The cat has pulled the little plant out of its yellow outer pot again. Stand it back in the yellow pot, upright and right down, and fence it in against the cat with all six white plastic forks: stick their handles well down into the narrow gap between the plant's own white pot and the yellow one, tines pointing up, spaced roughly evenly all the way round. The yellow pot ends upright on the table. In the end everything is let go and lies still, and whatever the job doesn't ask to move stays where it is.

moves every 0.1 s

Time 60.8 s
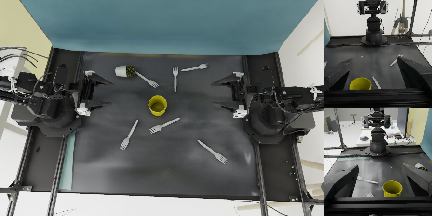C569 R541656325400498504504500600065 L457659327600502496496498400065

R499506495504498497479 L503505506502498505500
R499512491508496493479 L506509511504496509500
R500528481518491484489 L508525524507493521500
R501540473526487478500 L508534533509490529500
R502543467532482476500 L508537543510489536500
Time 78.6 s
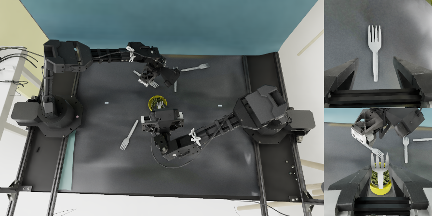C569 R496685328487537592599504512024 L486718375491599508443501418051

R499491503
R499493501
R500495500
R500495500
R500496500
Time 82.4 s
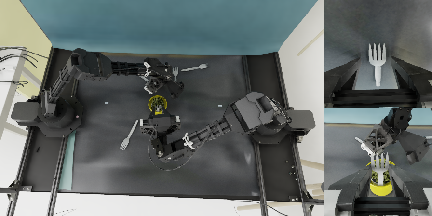C569 R495695328490530595599503510024 L486731377468591525442501419045

R500524500503500497490
R500520501503500498490
R501515500
R501513500
R501511500
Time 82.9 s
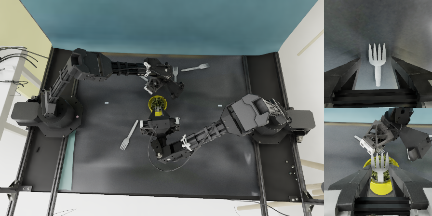C569 R495698329490529595599502510024 L486731377468591525442501419045

R501511500
R501511500
R502511500
R502509500
R501505500
R501503500
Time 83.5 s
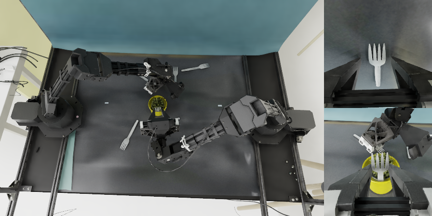C569 R495700329490528596600501510024 L486732377467591525442501419045

R501502499
R501502499
hold
hold
hold
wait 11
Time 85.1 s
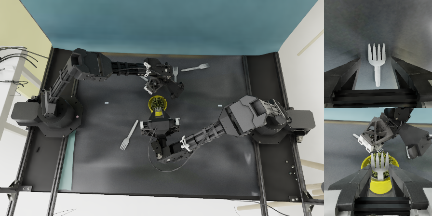C569 R495701329490528596600500510024 L486732377467591525442501418045

R500500500500500500514 L500500500500500500460
R500499500500500500514 L500500500500500500460
R500499500500500500512 L500499500500499500469
L500500499500500500476
L500499500500500499476
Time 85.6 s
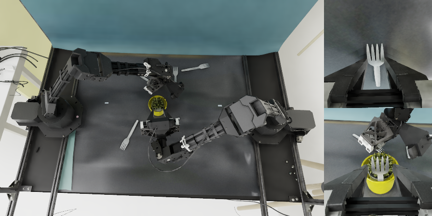C569 R495701329490528596600500510037 L486732377467591525442501418024

L500500501500500500476
hold
R501498493 L500499500
R502495485 L500498500
R505492470496502506500 L500491500
R508490458492504511500 L500486501
R515480464482511524500 L499472496493500499490
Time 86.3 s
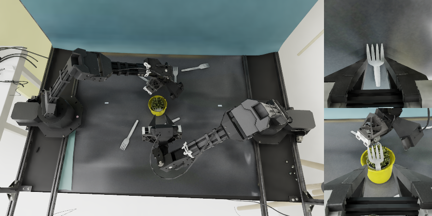C569 R498700320492532594599509505037 L485731376465591523442499418024

R521470475475517534500 L500456491486501498490
R527461497470524537500 L505444488475503491490
R531462514470528533500 L508442486468503486490
R535469533471531525500 L510443486464505482490
R538473547473532518500 L511443483464507479490
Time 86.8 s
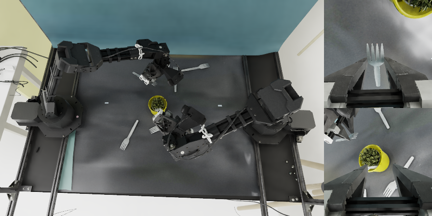C569 R511686321502565576577547457037 L485713368476596484435471430024

R539480558476531510500 L510445482464510477490
R539485561478528505500 L510444482465512474490
R538494563479525501500 L510445483466514471490
R536500562481523500500 L509445484468514470490
R532509563483523500500 L509446484469514468490
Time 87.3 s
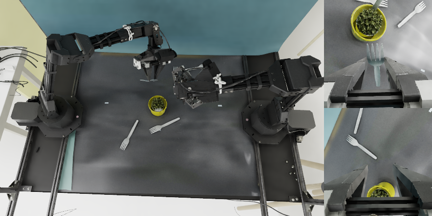C569 R528682348524585547547532418037 L488694360499578437413469463024

R529515562484523501500 L509445484470513466490
R523525561487523502500 L509450487473511466490
R519533560489522503500 L507455489475510467490
R513543559491518503500 L504476492481507474490
R510550558491514502500 L501497494485504482490
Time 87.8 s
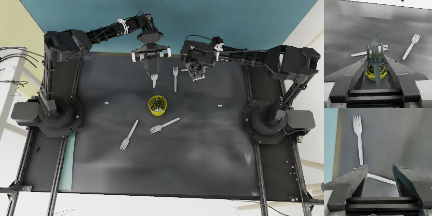C569 R538693375531592523517518403037 L491680354514547413401501485024

R510554554491507501500 L501507496490502491490
R511556552490502501500 L500509499494500497490
R510549544490497501500 L500505501497499499490
R509542538490493501500 L501502502
R505530527493492502500 L501501502
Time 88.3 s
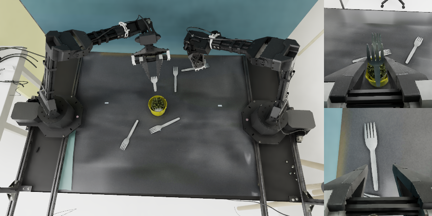C569 R544714394531595510520504402037 L491682353515542410401504486024

R502521520495493502500 L501500502
R499512511497497501500 L500500502
R498506507 L500501502
R497502505 L500500502
R497502504
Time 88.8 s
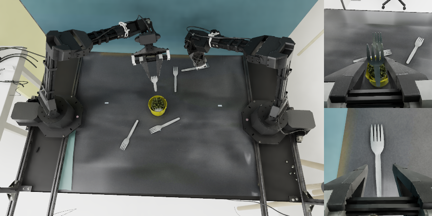C569 R545718397530595508524501403037 L491682354516541410401505485024

R498501504
R498501504
R499501503
R499501502
hold
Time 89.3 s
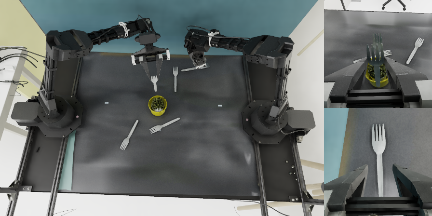C569 R544718398530595508524501403037 L491682354516540410401505485024

hold
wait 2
R506503502500500501508 L501500499496500500490
R512506503500500501508 L503499497493500500490
R518512504 L504501497491500501490
R520515504 L504501496490500501490
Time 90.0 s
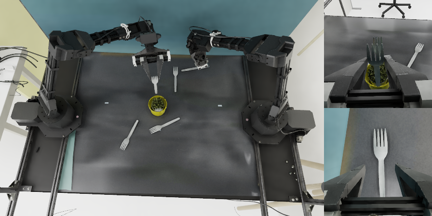C569 R547722399528596507523501403044 L492682353516533407401503485024

R517516503 L503503497492500501490
R514518501 L503504498494500501490
R510518500 L502505499496500501490
R509519498 L502505500
R507517497 L501505500
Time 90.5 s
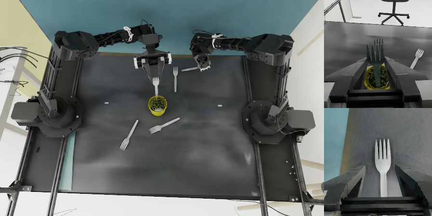C569 R551728401527596508524502403044 L493684352515526405401501484024

R506514497 L501505500
R506510497 L501505500
R506508497 L501506500
R505506497 L501506500
R505504496 L500506500
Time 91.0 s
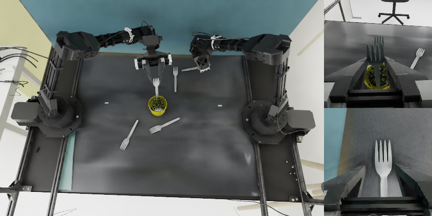C569 R551731401527596509524502403044 L493686352515525404401501484024

R506504496 L501506500500501501490
R505503496 L500507500
R505503497 L500507500
R504502497 L501507500
R502501498 L501508500
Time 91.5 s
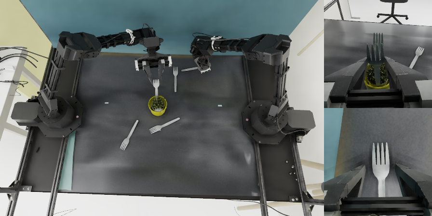C569 R552732400528596508524501403044 L493689352514524404401500485024

L501512500499501500490
L502518501498500500490
L502522500497501501490
L502522500
L501519500498501500490
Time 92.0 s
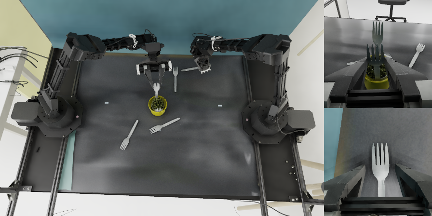C569 R552732400528596508524501403044 L493698352513521403401498486024

L502513500
L501510500
L502504500
L502502500
hold
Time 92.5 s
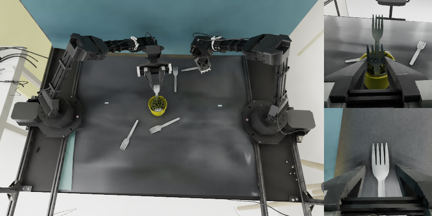C569 R552732400528596508524501403045 L493701352513519403401498486024

hold
hold
hold
hold
hold
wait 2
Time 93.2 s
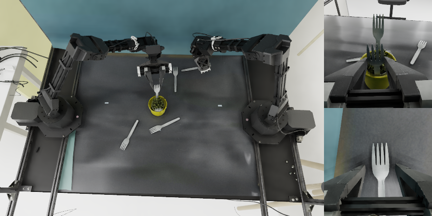C569 R552732400528596508524501403045 L493701352513520403401498486024

R500500500500499500460 L500500499500500500514
R501501500500499500460 L500499499499500500514
R500500500500500500469 L500500499499500500511
R500500500500500500476
R500500500500500500476
